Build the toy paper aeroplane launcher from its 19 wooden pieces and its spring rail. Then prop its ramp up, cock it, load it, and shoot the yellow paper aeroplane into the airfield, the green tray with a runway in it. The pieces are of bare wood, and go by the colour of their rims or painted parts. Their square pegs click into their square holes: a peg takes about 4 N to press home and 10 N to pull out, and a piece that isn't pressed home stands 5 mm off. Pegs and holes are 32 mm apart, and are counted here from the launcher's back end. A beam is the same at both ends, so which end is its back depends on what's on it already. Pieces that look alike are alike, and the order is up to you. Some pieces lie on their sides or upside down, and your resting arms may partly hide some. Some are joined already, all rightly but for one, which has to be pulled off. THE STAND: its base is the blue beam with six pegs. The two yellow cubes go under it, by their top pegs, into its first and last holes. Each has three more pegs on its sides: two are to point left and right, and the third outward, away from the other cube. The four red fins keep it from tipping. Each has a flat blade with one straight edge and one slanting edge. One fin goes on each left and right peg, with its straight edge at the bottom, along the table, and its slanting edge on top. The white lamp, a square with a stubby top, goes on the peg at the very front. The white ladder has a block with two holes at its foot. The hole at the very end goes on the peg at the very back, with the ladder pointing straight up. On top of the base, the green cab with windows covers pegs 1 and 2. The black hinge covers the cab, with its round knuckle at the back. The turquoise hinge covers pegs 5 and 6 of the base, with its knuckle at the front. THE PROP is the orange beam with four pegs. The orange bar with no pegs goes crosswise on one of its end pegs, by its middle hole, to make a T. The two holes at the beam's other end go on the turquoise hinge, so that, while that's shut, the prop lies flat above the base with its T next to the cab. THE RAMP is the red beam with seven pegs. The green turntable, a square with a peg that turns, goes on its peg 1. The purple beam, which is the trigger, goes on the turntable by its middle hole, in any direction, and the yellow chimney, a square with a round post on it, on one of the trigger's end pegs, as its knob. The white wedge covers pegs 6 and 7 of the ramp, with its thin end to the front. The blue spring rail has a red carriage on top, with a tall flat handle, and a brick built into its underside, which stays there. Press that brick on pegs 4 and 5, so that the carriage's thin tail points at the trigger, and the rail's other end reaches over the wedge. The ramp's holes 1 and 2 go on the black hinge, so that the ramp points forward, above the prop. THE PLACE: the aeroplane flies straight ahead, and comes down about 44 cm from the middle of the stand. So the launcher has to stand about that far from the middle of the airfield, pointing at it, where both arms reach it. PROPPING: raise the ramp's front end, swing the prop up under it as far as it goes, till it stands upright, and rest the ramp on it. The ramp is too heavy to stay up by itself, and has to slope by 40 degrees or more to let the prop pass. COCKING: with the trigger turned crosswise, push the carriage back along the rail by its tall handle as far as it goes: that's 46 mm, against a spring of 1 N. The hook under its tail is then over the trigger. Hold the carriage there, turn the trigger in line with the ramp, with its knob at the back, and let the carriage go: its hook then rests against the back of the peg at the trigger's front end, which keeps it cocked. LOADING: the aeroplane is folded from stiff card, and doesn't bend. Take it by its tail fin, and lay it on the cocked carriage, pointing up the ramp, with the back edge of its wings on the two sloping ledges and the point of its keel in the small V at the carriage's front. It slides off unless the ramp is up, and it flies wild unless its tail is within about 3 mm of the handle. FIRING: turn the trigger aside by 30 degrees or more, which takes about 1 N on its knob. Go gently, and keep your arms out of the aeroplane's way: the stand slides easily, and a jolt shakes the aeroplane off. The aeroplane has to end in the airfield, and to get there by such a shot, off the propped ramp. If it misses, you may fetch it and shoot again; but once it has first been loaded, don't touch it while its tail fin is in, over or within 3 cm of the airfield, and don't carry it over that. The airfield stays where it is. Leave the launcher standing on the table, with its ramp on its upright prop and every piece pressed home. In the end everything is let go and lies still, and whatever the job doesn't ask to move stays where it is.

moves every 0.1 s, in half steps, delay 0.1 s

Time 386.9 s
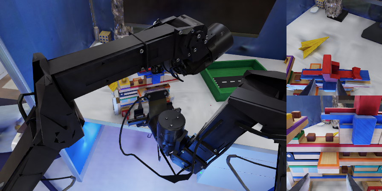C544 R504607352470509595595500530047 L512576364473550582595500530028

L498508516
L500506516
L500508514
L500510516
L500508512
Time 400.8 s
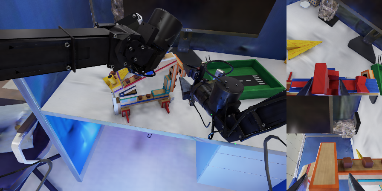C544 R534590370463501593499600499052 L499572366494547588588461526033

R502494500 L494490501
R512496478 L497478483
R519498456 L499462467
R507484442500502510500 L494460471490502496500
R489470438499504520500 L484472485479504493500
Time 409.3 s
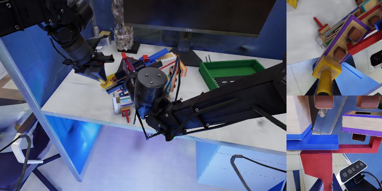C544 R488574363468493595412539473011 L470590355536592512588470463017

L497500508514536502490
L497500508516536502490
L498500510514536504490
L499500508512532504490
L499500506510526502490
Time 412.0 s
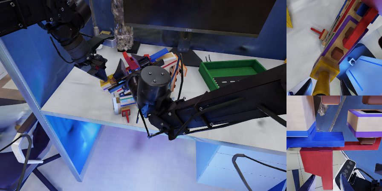C544 R489573362467493594412539472032 L469590357538592511570480431037

R514478452 L487440516510500500500
R510484459502502498500 L491446535517502497500
R511494469 L495454544519502495500
R507496483 L498460552523502493500
R503496494 L501462561526502490500
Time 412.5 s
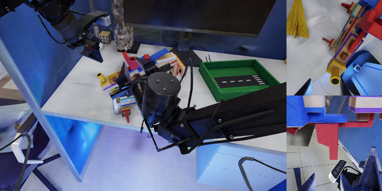C544 R492569354468492594412539473032 L466576364540589523570487430037

L505466561528504490500
L504490565526506492500
L503514571525506496500
L502526579525506496500
L499540569521506497474
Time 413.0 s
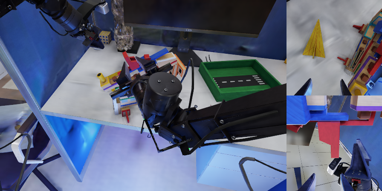C544 R492569353468492594412539473032 L466574379545581538568497427037

L501552557516508498474
L502560551512508498486
L503538535510506498500
L502540527510504500500
L500552526510506500500
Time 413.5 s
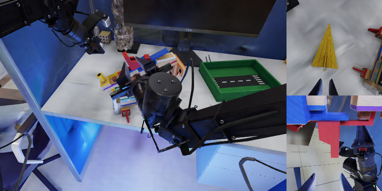C544 R492569353468492594412540473032 L465587389546578543565503424011

L498566528508506501500
L501544522506504499500
L499546518506504499500
L497554518508506499500
L496572516508506501500
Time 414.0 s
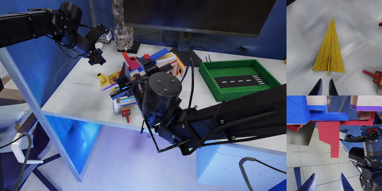C544 R492569353468492594412540473032 L464600393546577544563506423011

L498550512506504501500
L498540510508504499500
L499538508508504499500
L497544506506504499500
L499536506506504499500
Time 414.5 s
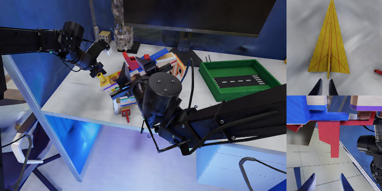C544 R492569353468492594412540473032 L462613394546577545561509422011

L501528506506504499500
L503514505506504499500
L503512507
L505512507
L507516507
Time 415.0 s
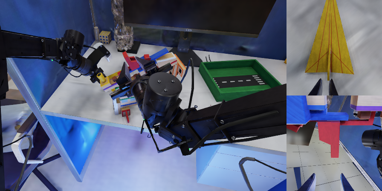C544 R492569353468492594412540473032 L462619394546576546560511421011

L507516505
L507516505
L509514505
L508510503
L508504503
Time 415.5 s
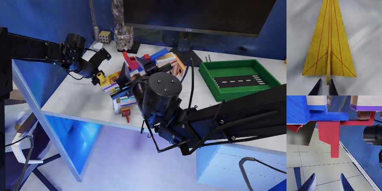C544 R492569353468492594412540473032 L462622395547576546560511421011

L506502503
L506500503
L504500503
L506500503
L504500501
hold
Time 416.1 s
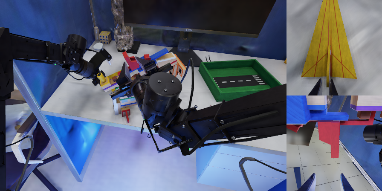C544 R492569353468492594412540473032 L463623396547575546560512421011

hold
hold
hold
L507510507
L512518512
L516522513500502502500
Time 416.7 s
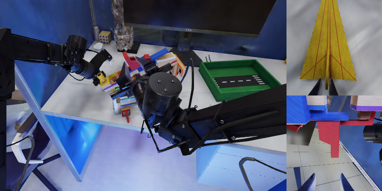C544 R492569353468492594412540473032 L464624396547575546559511420011

L511512510
L504508511
L502508510
L504510511
L506510511
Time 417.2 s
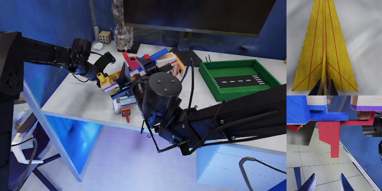C544 R492569353468492594412540473032 L466627398548575545558511419011

L506510511
L502508510
L499504508500498500489
L497500506500498500489
L497500504
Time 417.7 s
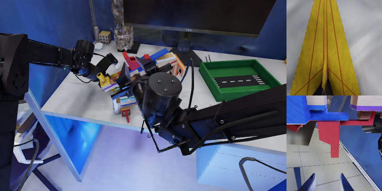C544 R492569353468492594412540473032 L468629399548575545558511419003

L497498504
L497498504
hold
hold
hold
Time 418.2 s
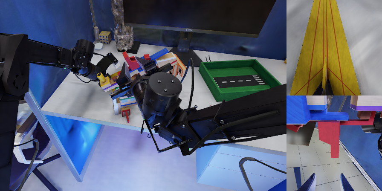C544 R492569353468492594412540473032 L468629400548575545558511420003

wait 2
R504502499503500492500 L498478500
R509506497506500485500 L500454498
R511508496510498477500 L506430501
R513508496512498474500 L512414504504500499498
R511506496512498474500 L514418500
R511506496514498476500 L515422496502504498498
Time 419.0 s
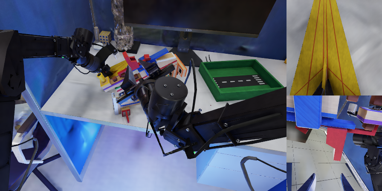C544 R495571352466491594419553476032 L468617401548575546559512420003

R513506494514498474500 L517422497
R513506494514498474500 L519418495503504496498
R511504494514498474500 L522418489503504496498
R511506494514498474500 L523418485503504496498
R513506494514498474500 L523418483503504494498
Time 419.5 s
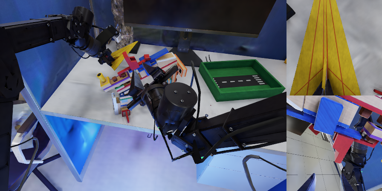C544 R498573351464489592432570481032 L472600401549573547558513419003

R513506492514498474500 L525420480503506494498
R511506492514500474500 L528422476503506494498
R511506492514500474500 L529422472503508496498
R513506492514500474500 L531424468501508496498
R513504492514498474500 L532426464501508494498
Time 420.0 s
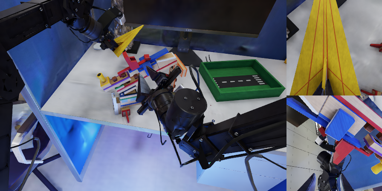C544 R502575349461488591447584489032 L477583397553571547555513418003

R511506492514498474500 L532432462499508494498
R512506490514498474500 L535432459501510494498
R512506490516500474500 L535434455501510494498
R512506490516500474500 L536440453499510496498
R512506490516500476500 L533438446499512496498
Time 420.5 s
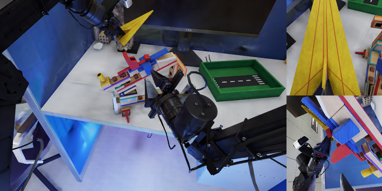C544 R505577347458486590465594498032 L485567390558569544550513415003

R511506492514498476500 L533448442497512495498
R511502492514498478500 L532462440494512497498
R507502491511500481500 L531478432490516502498
R505504493511500483500 L530492424487520506498
R505504495508500487500 L525506433487520508498
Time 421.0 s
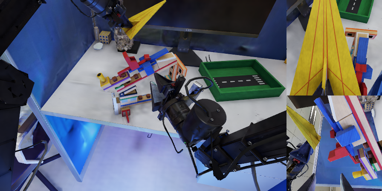C544 R508578345456484588481598508032 L492557377562569536542509410003

R503502496505498493500 L516526450487518508498
L510532463489514508498
L509532471491512507498
L508518473493510505498
L505506483498508502498
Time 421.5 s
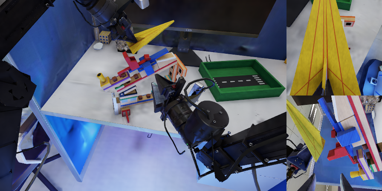C544 R509578344455484588485598510032 L495564368560577522532502405003

L504508488
L505512493
L507506497
L509504497
L509504497
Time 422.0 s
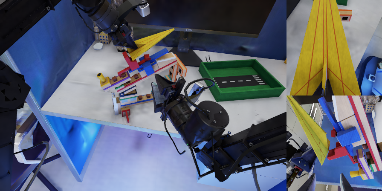C544 R509578344455484588485598510032 L495568366559578519531500405003

L509504497
L505500497
L505494497
L505492497
L505492497
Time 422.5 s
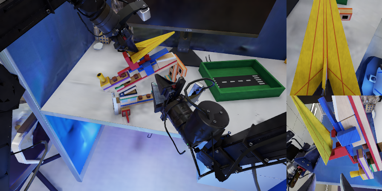C544 R509578344455484588485598510032 L496570366559578519531501405003

L505492497
L503492496
L503494496
L502496498
hold
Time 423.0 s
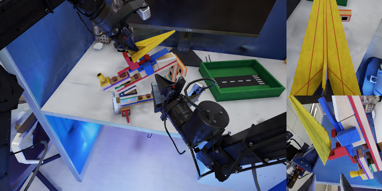C544 R509578344455484588485598510032 L496570366560578520530501405003

hold
hold
L500506500498500502498
L498512500
L498514498
L498514500495500503498
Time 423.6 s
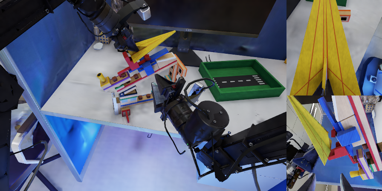C544 R509578344455484588485598510032 L496570366560578519529501404003

L498508502
L498512500
L498516500495498503498
L498506502
L498504502
